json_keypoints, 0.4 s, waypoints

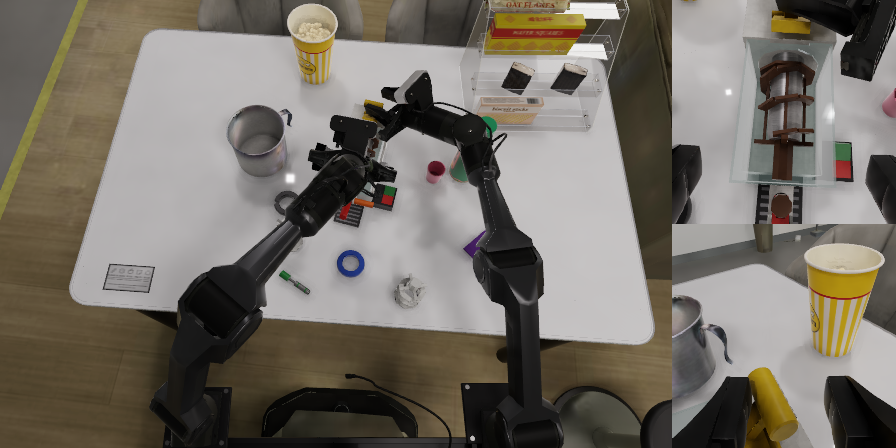R 621 -26 185, 55 78 -30, 81 -58 -2, 38. L 468 18 199, 63 -13 -77, -21 -98 -1, 89. Camera 13 40 978, 38 1 -92, 6 -100 1
{"right": {"points": [555.2, -119.3, 221.9, 597.5, -9.1, 185.8, 644.7, -42.9, 184.8]}, "left": {"points": [392.3, 34.0, 290.7, 456.1, -35.2, 198.5, 479.5, 71.1, 199.2]}}

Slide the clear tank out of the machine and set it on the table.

{"right": {"points": [446.0, -215.3, 268.4, 485.4, -111.9, 213.5, 531.7, -147.6, 210.7]}, "left": {"points": [392.3, 34.0, 290.7, 456.0, -35.2, 198.4, 479.4, 71.5, 199.1]}}
